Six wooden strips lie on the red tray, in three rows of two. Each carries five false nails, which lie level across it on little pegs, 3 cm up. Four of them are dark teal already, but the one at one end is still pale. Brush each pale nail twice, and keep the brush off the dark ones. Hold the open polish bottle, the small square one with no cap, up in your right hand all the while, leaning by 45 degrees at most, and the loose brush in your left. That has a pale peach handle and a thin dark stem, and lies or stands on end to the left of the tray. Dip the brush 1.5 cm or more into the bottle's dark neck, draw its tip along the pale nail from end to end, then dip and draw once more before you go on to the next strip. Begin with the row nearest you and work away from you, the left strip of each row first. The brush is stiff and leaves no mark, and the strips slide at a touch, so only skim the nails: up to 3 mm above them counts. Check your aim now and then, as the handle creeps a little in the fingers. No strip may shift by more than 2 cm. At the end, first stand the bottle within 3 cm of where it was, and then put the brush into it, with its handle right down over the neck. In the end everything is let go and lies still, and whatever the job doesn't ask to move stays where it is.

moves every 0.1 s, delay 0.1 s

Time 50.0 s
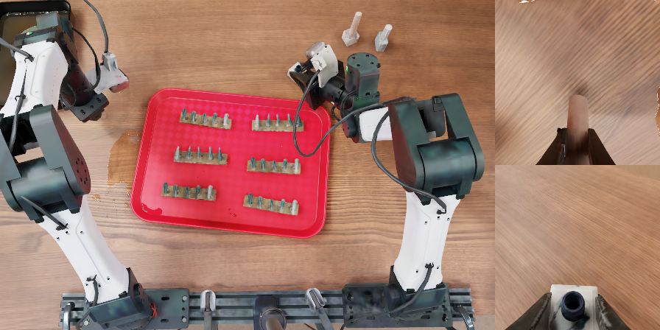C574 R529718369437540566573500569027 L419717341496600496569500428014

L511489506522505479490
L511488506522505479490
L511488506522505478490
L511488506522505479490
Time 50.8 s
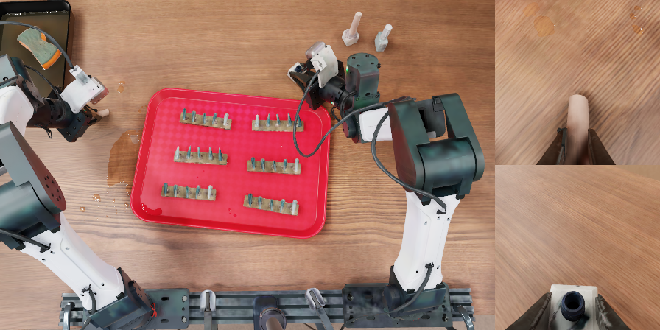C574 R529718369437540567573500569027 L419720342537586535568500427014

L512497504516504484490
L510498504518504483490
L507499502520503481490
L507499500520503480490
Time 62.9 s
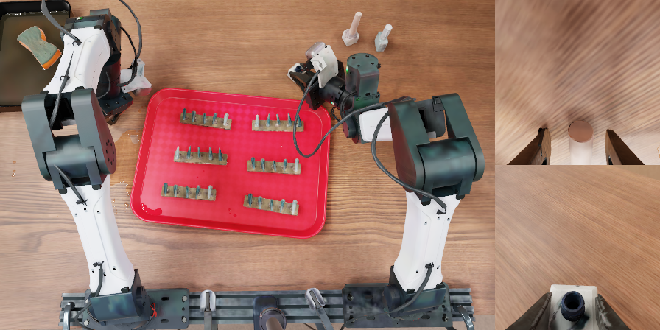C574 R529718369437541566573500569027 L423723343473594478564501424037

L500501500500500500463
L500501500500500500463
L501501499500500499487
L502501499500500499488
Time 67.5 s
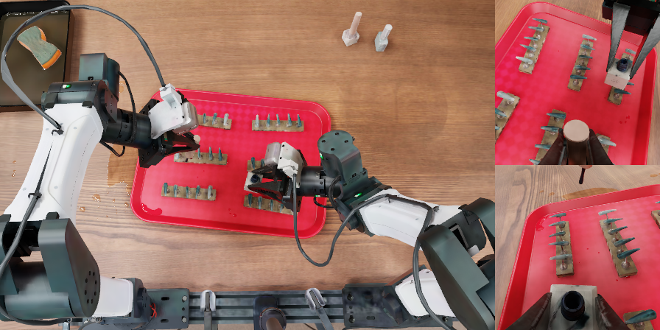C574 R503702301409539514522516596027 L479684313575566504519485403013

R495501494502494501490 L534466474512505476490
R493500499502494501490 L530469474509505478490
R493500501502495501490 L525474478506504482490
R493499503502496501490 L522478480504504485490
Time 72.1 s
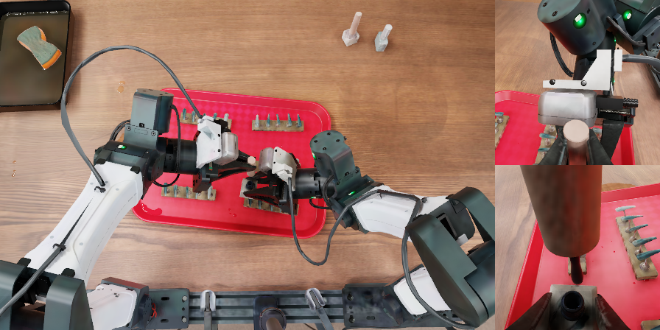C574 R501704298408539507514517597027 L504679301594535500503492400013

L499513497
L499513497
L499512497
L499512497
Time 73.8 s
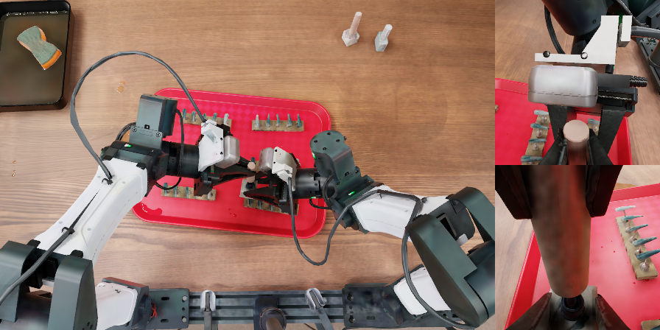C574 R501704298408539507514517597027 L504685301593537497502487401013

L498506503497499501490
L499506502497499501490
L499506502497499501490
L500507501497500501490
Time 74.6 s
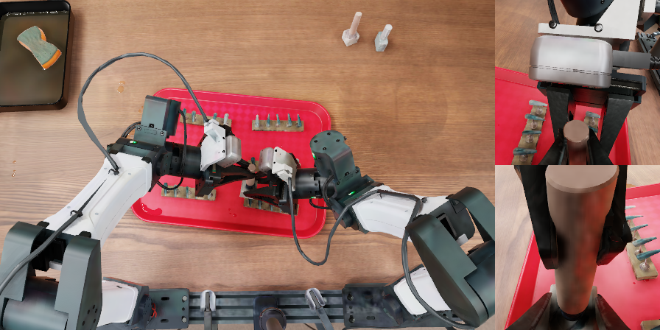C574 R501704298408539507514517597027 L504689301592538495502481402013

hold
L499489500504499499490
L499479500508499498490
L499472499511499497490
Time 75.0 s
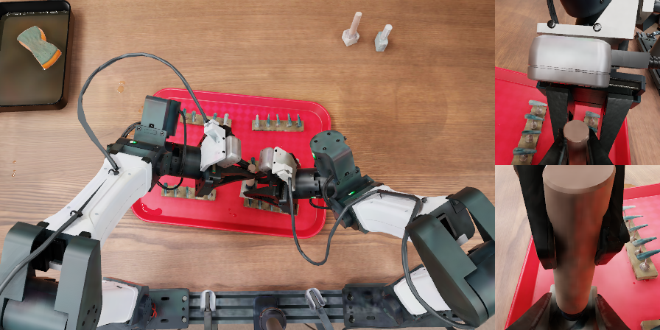C574 R501704298408539507514517597027 L504689301592538495502483402013

L499469498512499497490
L499475497510499497490
L499479498508500498490
L486486504503495501490
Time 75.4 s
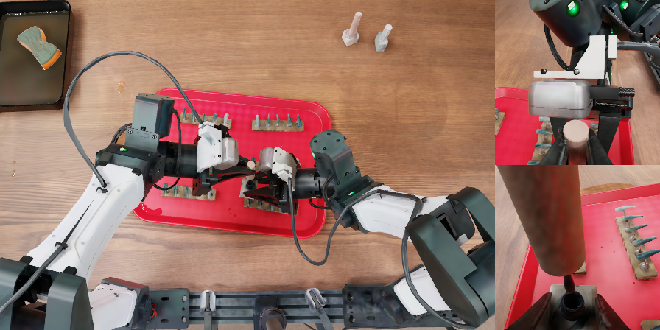C574 R501704298408539507514517597027 L504681300593536500502494400013

L472489511499490504490
L472487516501490504490
L473496514501490503490
L473508507497491503490
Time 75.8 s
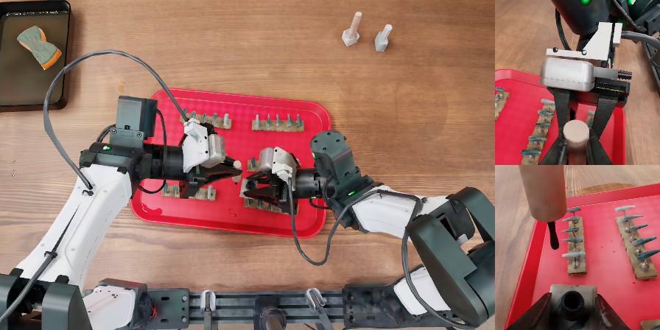C574 R501704298408539507514517597027 L497681300592539504510486401013

L474514502494491504490
L472521499491491504490
L470527498489490503490
L477521499493492502490
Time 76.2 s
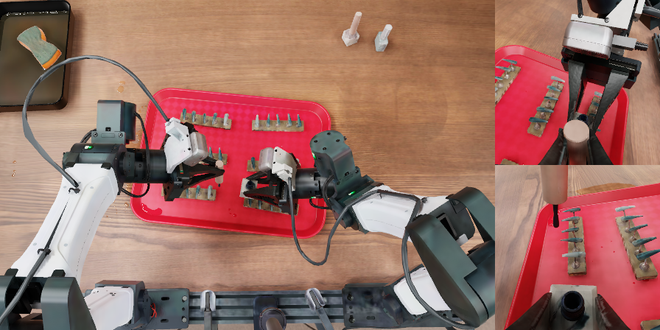C574 R501704298408539507514517597027 L489685301590543509521478405013

L483518500497494502490
L485516502498495502490
L486518502497495501490
L488518502497495501490
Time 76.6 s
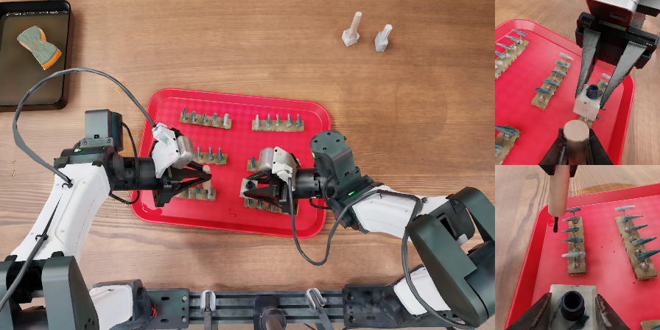C574 R501704298408539507514517597027 L483691301588546512527472408013

L491515501497495501490
L492512501497495501490
L498508500499499498490
L503504499501502497490
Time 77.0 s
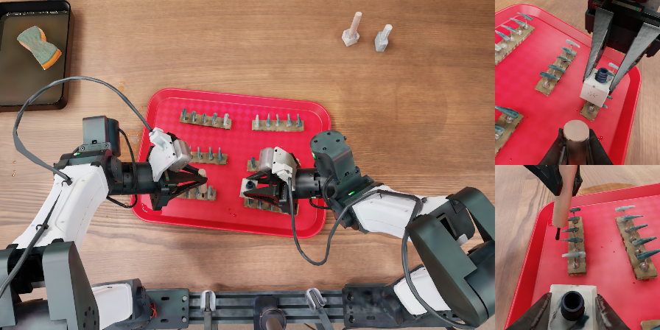C574 R501704298408539507514517597027 L481696300587547513530469410013

L505501499502503496490
L505501499502502496490
L504502498500502496490
L504504496498501496490
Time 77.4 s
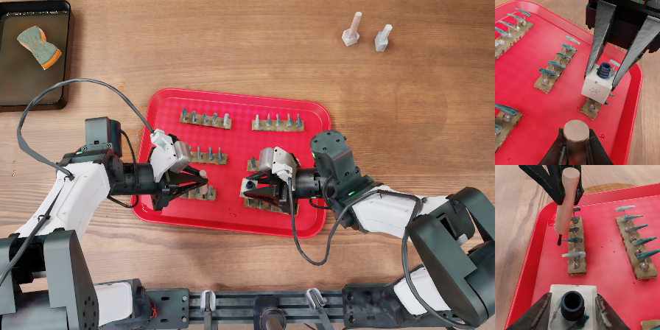C574 R501704298408539507514517597027 L481698300588546512529469409013

L505504495497501496490
L504502496498501497490
L503499499499501497490
L503497500
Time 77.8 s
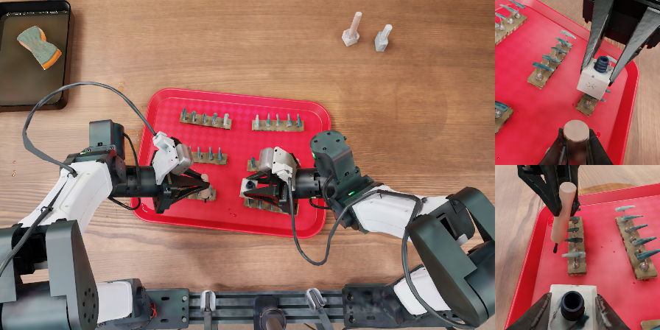C574 R501704298408539507514517597027 L482700299588546510528466410013

L503497500
L502496500
L502496500
L502496501
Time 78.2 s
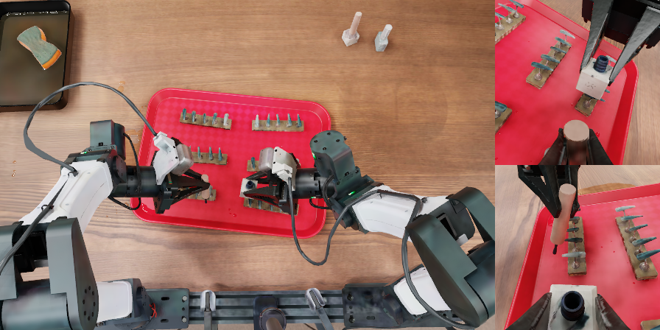C574 R501704298408539507514517597027 L482700299589546509527465410013

L501497500
hold
hold
hold
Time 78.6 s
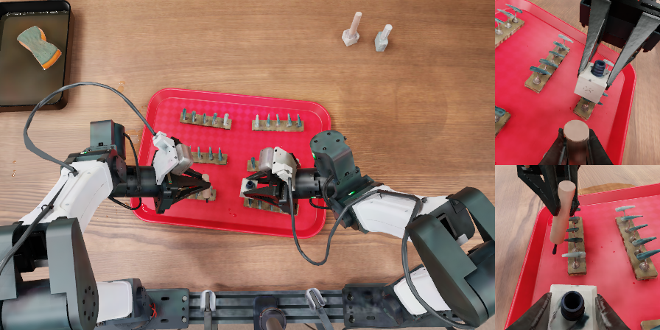C574 R501704298408539507514517597027 L483699299589544509526465410013

hold
L500499504500499500490
L500498508501498501490
L501498510502498501490
L501498510
L501498509501498501490
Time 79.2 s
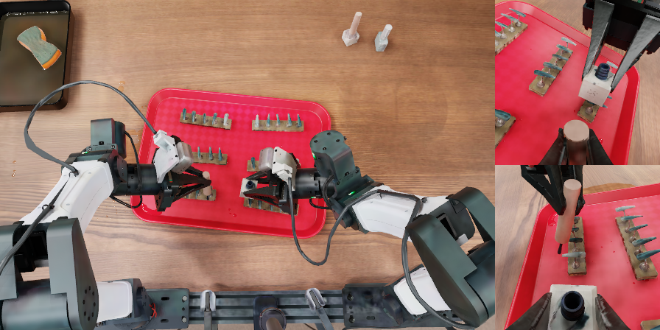C574 R501704298408539507514517597027 L483699300589543511527467409013

L500498510501497501490
L500497510502497500490
L500498509
L501498507502499501490
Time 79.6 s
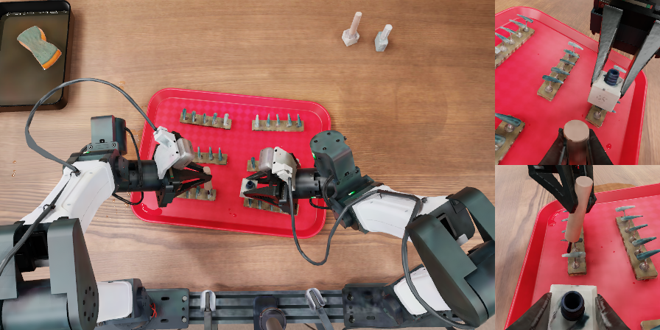C574 R501704298408539507514517597027 L483699303589543513528470409013

L501498507503499501490
L501497507505500501490
L501498507506501501490
L501498506507502502490
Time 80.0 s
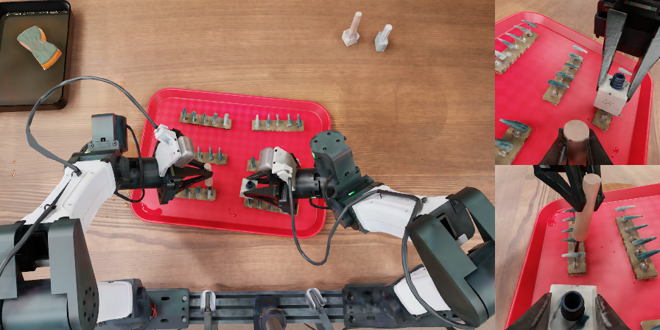C574 R501704298408539507514517597027 L484699304589543514528473408013

L501497507508502502490
L501497508509502502490
L501497508510502502490
L501497509507501501490
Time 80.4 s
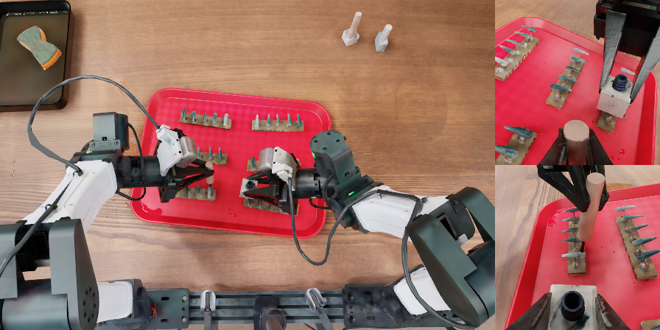C574 R501704298408539507514517597027 L484699305589542515526479406013

L500497509504499501490
L502477508506501500490
L504457508507503500490
L512442505510505499490
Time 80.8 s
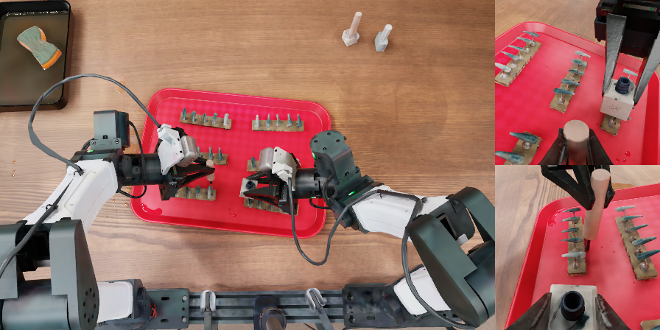C574 R501704298408539507514517597027 L485698306589542515525481405013

L519438502512507498490
L524450496510508498490
L525461496509507499490
L523480493505505499490
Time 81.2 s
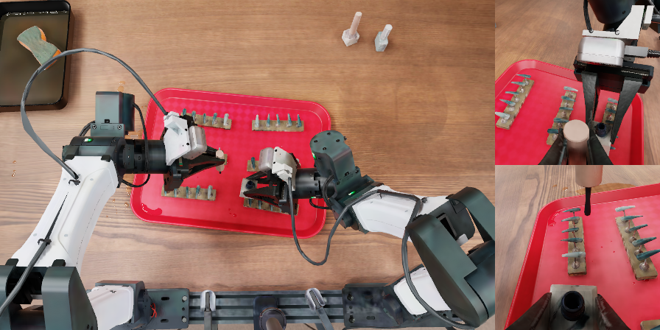C574 R501704298408539507514517597027 L491681305591540510515490402013

L521492492502503500490
L512498495
L510503495496499501490
L510502498499499501490
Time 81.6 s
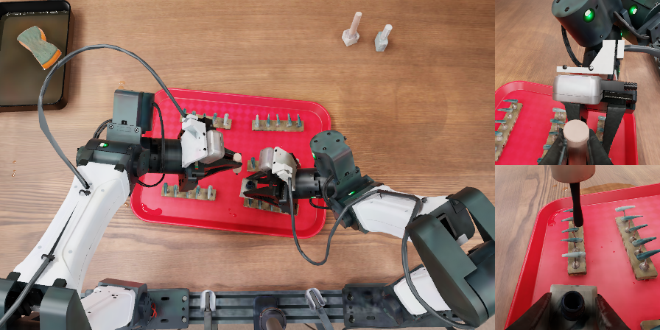C574 R501704298408539507514517597027 L498677302593537505508495400013

L512505498498499501490
L510508499497499502490
L505508500496498502490
L503508500498499501490
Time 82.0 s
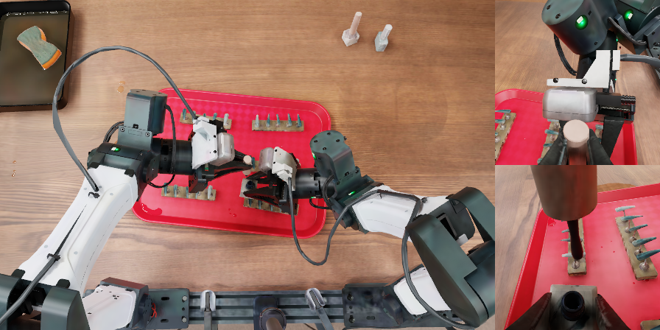C574 R501704298408539507514517597027 L503677301593536503505495400013

L503509499500502499490
L502510498499502500490
L502510498498501500490
L502510498498501501490
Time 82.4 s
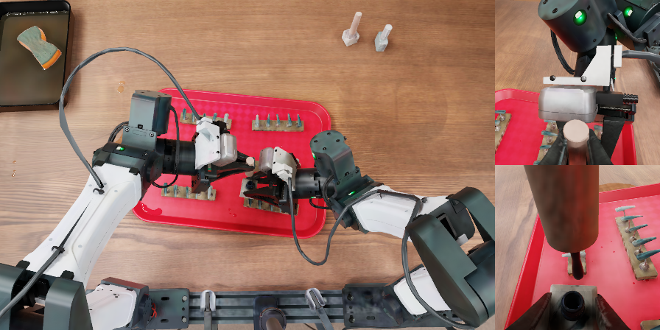C574 R501704298408539507514517597027 L504679301593536501503494400013

L501511497496501501490
L501509498
L500505498
L500504498
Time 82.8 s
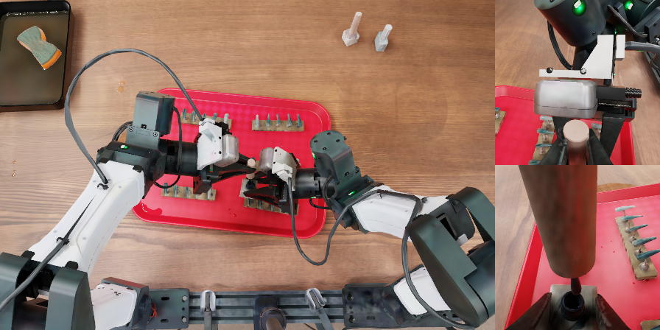C574 R501704298408539507514517597027 L504681301593536499502491400013

L500503498
L500503498
L500503498
L499503499
L499502499
hold
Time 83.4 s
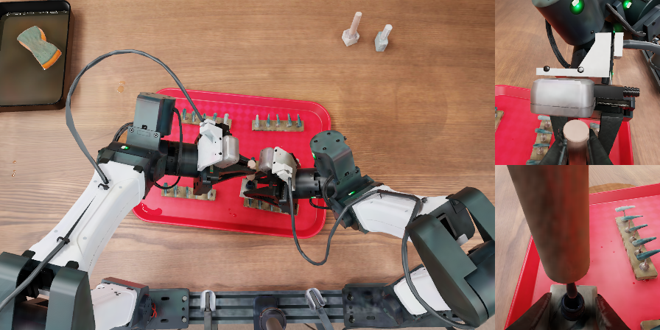C574 R501704298408539507514517597027 L504682301593536499502491400013

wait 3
L499504502499499501490
L499506503498499501490
L499509503497499501490
L499509504497499501490
L499509504497499501490
L499508504497499501490
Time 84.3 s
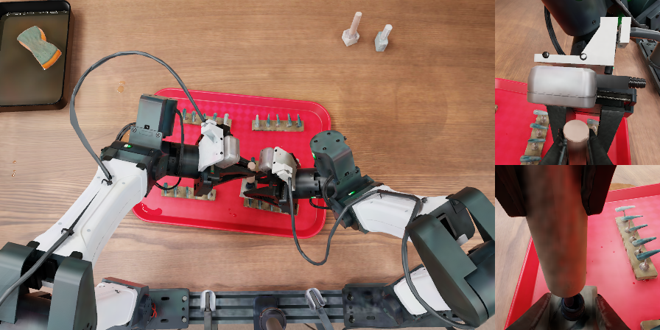C574 R501704298408539507514517597027 L504685300593537497502486401013

L499507504497499501490
L499507503
L500507502498499501490
L500508501497500501490
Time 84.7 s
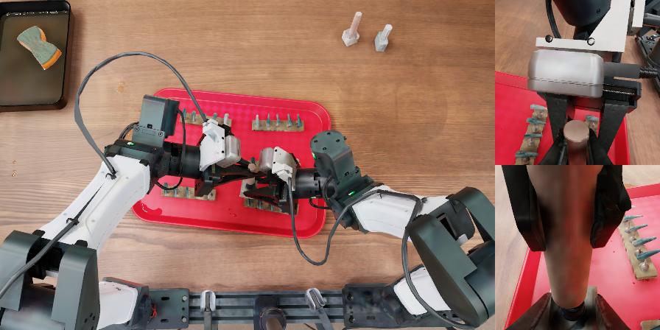C574 R501704298408539507514517597027 L504687301593537496502483401013

L500506502
L500504502
L500500502
L500499502
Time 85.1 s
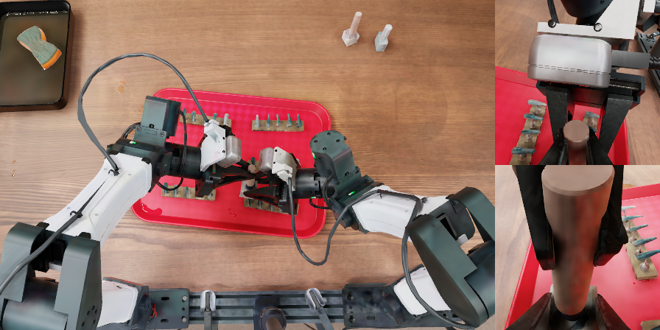C574 R501704298408539507514517597027 L504689301592538495502480402013

L500499502
L500499502
L500499502
L500499502
L500499502
L500499502
L500499502
L500499502
L500499502
L500499502
L500499502
L500498502
L500498501
L500498501
hold
L500498501
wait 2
L500490499505500499490
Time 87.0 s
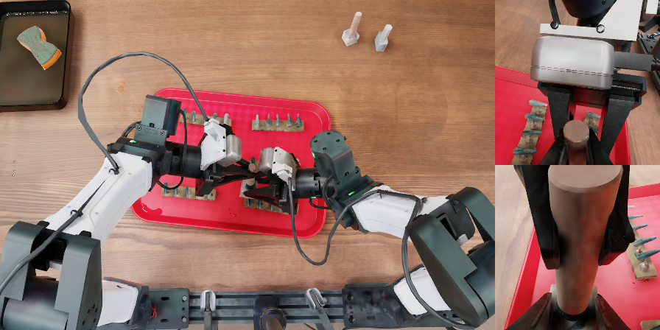C574 R501704298408539507515517597027 L504689301592538495502481402013

L500480498509500498490
L499473497512500497490
L499471496513500497490
L499477496510500498490
L499482497508500498490
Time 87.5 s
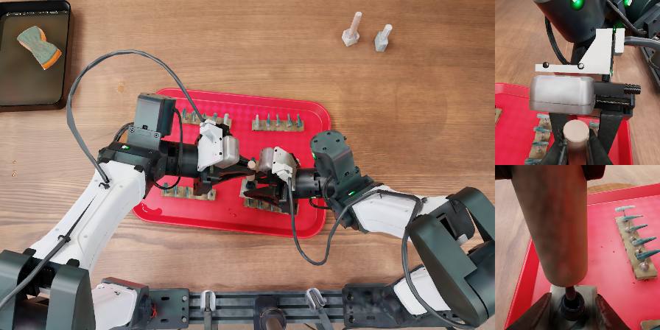C574 R501704298408539507515517597027 L504682300593536499502491400013

L486488504503495501490
L472491510499490504490
L472492513501490504490
L473504509499491505490
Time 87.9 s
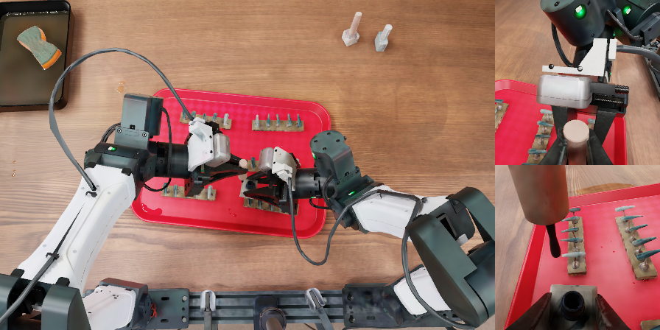C574 R501704298408539507515517597027 L499679301593537503508489401013

L472518501494492505490
L473523499493492505490
L472529497491492504490
L471534494488491504490
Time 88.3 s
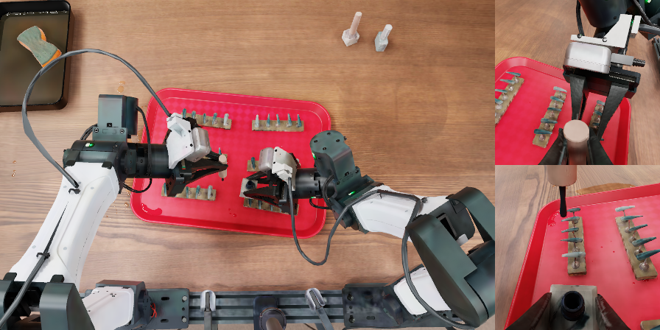C574 R501704298408539507515517597027 L491681303591541510518482403013

L478530493491493503490
L484526495495495503490
L486525496496496503490
L487527495495495502490
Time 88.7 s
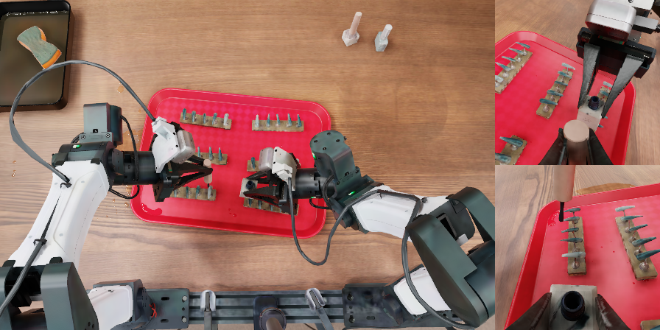C574 R501704298408539507515517597027 L484687303589544513526475407013

L489527494495496502490
L492524494494496501490
L493522494494496501490
L499517493497500499490
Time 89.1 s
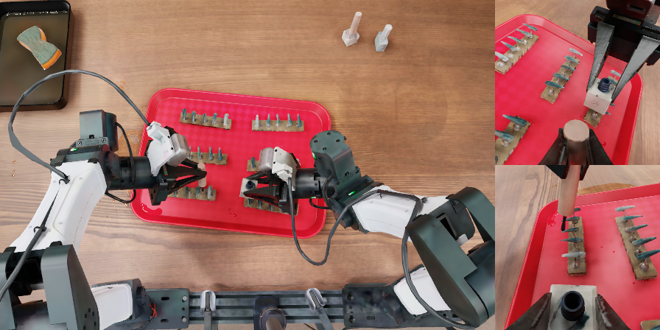C574 R501704298408539507515517597027 L481693303588546515531471409013

L504512492499503498490
L506509492501504497490
L506509491500503497490
L506511490497503497490
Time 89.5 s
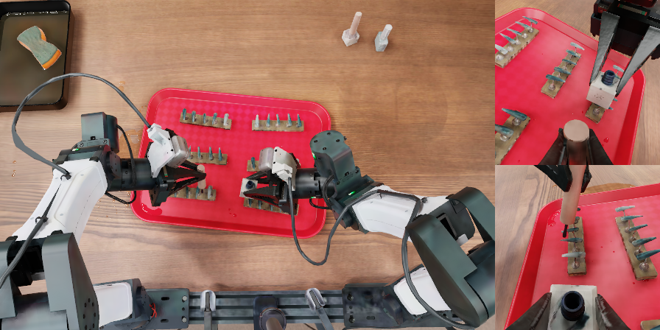C574 R501704298408539507515517597027 L481696303588546514530471409013

L506513488495502497490
L506513488494502497490
L505509489496502497490
L505507490497502497490
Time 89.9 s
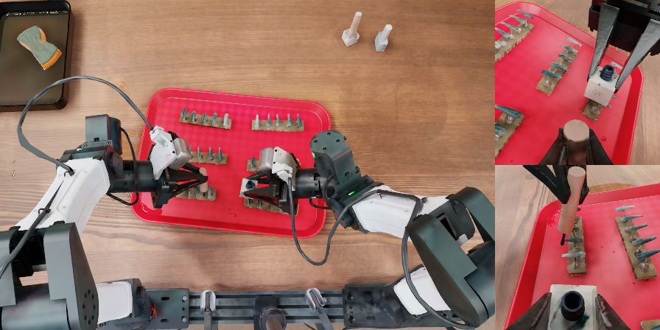C574 R501704298408539507515517597027 L481698302588545512529468410013

L504505491498501498490
L504504491498501498490
L504504491498501498490
L504504491498501498490
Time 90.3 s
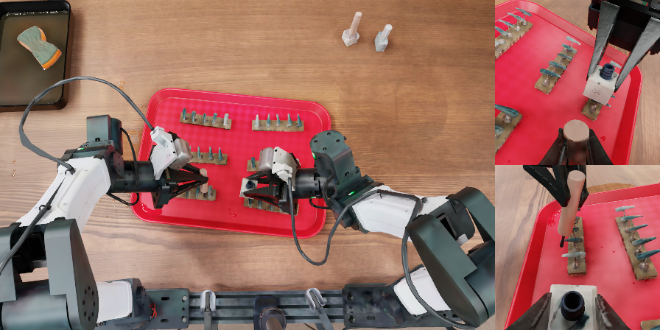C574 R501704298408539507515517597027 L482699301589545511528467410013

L503503494
L502501497
hold
hold
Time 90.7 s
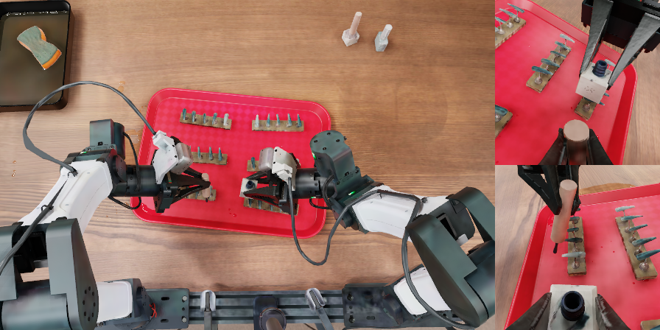C574 R501704298408539507515517597027 L482699299589544510527465410013

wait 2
L500499504
L500498508501498500490
L501498510502498500490
L501498508501498500490
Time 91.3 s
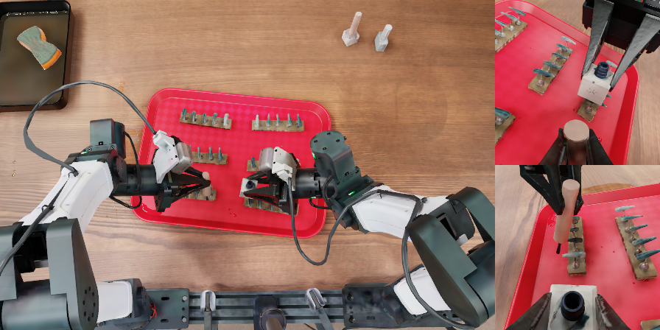C574 R501704298408539507515517597027 L483699301589544511527467409013

L501498506
L501498506500498500490
L501498507
L501498507501499500490
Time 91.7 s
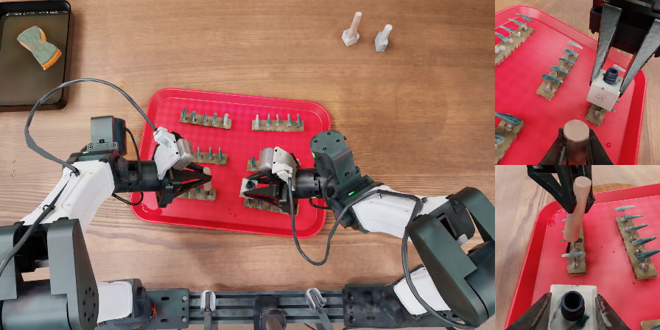C574 R501704298408539507515517597027 L483699303589543513528470409013

R506487506503501500490 L501498506501499500490
R513475511507503501490 L501498507502499501490
R510473512509503503490 L500498505
R517476513510502501490 L500498504503500501490
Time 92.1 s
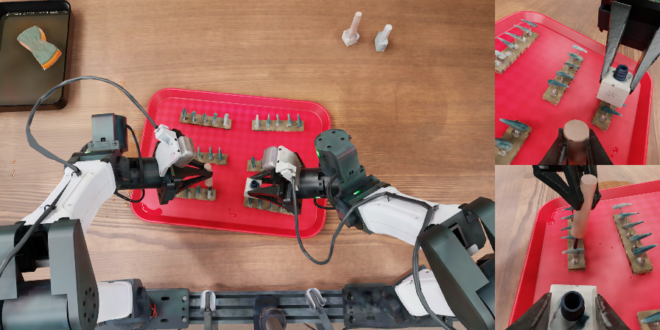C574 R503702299409540509517516597027 L484699304589543514528472408013

R526486511507502497490 L500498505506501501490
R536487511509502496490 L501498505507502501490
R538485510512500497490 L501498504507503502490
R524488506511498499490 L501498503506502501490
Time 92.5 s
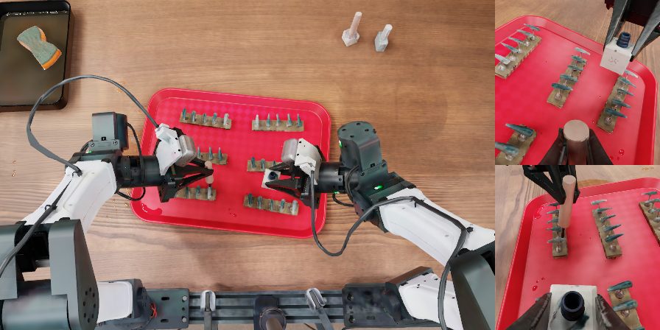C574 R514699301412544515523513596027 L484699305589543515527476407013

R522494499510497499490 L500498505506502501490
R526502491506498498490 L500498505506502501490
R527505491505499499490 L501498505506502501490
R530505488506499499490 L501498506504501501490
